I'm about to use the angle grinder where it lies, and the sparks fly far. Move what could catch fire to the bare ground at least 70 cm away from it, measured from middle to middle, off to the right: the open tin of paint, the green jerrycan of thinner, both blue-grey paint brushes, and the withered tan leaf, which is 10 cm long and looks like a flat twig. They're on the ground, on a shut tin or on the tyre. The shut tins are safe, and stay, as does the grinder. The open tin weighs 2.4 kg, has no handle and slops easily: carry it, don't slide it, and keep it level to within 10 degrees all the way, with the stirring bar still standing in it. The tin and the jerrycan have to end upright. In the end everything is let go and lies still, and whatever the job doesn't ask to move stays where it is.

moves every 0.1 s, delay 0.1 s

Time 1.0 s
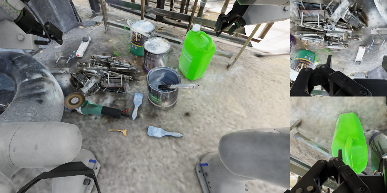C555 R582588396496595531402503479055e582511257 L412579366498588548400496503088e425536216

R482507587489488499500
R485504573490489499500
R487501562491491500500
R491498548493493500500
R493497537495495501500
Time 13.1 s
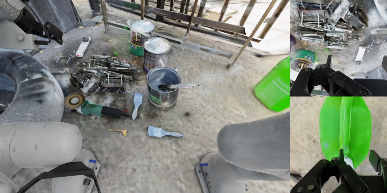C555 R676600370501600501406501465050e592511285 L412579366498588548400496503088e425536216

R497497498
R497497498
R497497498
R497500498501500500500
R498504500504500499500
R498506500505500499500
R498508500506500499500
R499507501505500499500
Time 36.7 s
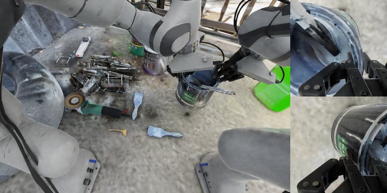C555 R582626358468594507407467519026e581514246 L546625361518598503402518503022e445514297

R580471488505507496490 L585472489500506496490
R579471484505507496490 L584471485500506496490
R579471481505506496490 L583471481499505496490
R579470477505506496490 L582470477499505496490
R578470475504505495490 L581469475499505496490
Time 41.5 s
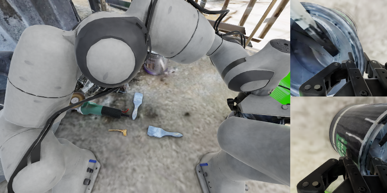C555 R640641316469594513413467536027e581514246 L605643326516599496404517520020e482542311

R507499505499499497490 L503500503
R507499505499499497490 L503500503
R506496501500499498490 L499499500500500500490
R505494497500500499490 L495498497
R505494497500500499514 L495498497500501500515
R505494497500500499514 L495498497500501500515
R505494497500500499514 L495498497500501501515
R505494497500500499507 L491501495499500503508
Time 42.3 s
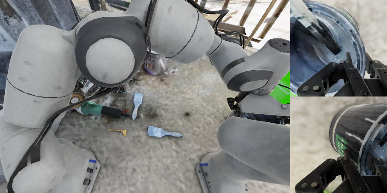C555 R640641316470594513413467536037e581514246 L606642327519598497404519521031e481541311

R505494498 L489504491498500504500
R504495498 L488505489498500505500
R502496498 L488506489497500505500
R500497497 L488506488497500505500
R500498497 L488506488497499505500
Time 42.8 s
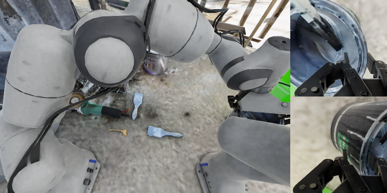C555 R642640316471595514413467536040e581514246 L607641328520598498405520522035e481541311

R500498497 L488506488497499505500
R500498497 L488506488497499505500
R500498497499499500514 L488506489497499505515
R500498497499499500514 L488506489497499505515
R499498497499499500511 L488506490498500505512
R499499497 L489505490498500505500
R499499497 L489504491498500505500
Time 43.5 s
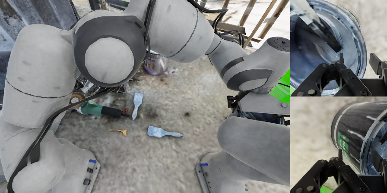C555 R642640316471595514413468536054e581514245 L606642327520598497404520521050e481541311

R499499497 L489504491498500505500
R499499497 L489504491498500505500
R499499497 L489504491498500504500
R499499497 L489504491498500504500
R499499498 L491502492498500504500
L492501493499499504500
R500493499 L492494493499499504500
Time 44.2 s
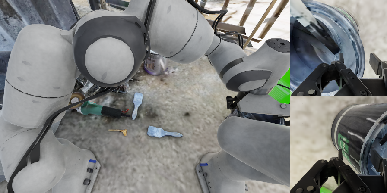C555 R642640316470595513412468536054e580514245 L605642327519598497404519521050e481541311

R501486500 L492487493499499503500
R502473500 L492474493499499503500
R503463500 L492462493498500503500
R505454499 L489453494498500504500
R506449499 L488447495498500504500
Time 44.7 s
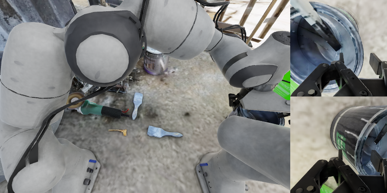C555 R642633315470595512412467534054e577515242 L605635327519598497404519521050e479538310

R508449498 L485448496499500503500
R509450498 L484450497498500503500
R509461498 L484462496498501503500
R507471500 L485472496498501503500
R504485501 L489485495498501503500
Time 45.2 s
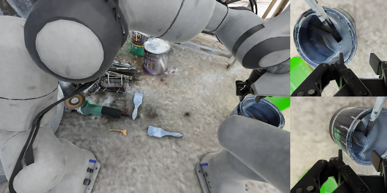C555 R645615313470595513412468534054e572518236 L602616327519598498404519521050e474531306

R502494503 L491495494498500503500
R501500503 L493501494498500503500
R500502504 L493504494497500503500
R500502504 L493504494497500503500
R500502504 L493503494498500503500
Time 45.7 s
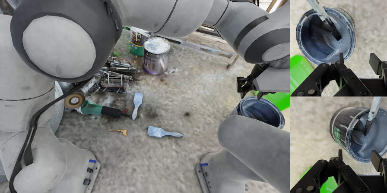C555 R646611313471595514412468534054e571519235 L601613327519598498404519521050e472530305

R500502504 L494503494498501503500
R500502504 L494503493498501503500
R500502504 L494503493498501503500
R500502503 L494503494498500503500
R501502503 L494503494498500503500
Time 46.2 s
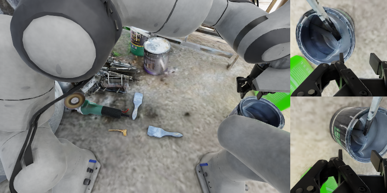C555 R646611313471595513412468535054e571519235 L601613328519598497404519521050e472530305

R501502503 L494503494498500503500
R501501503 L494503494498500503500
R501500503 L494503494498500503500
R501500503 L495502495498500503500
R501500503 L497502496
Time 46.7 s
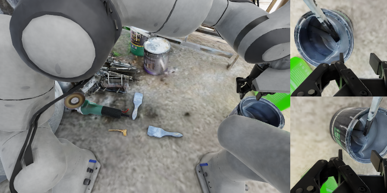C555 R646612313471595512412468536054e572518236 L600613327517598497404518521050e472530306

R501500503 L499501498
R501500503
R501500503
R501500503
R501500502 L502501500
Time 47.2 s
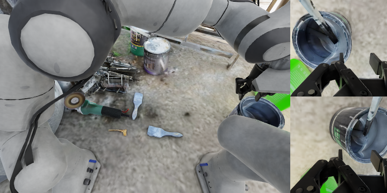C555 R646612313470595512412468536054e572518236 L599614326516599496404517521050e472529306

R501500502 L502501500
L502501500
L503501500
L503501500
R496502508500498500500 L494497502
R492504516500495499500 L485494503501499500500
R482507533499489497500 L468488507503499501500
R474511547498484495500 L452482510505499501500
R464516562497480493500 L435478513507499501500
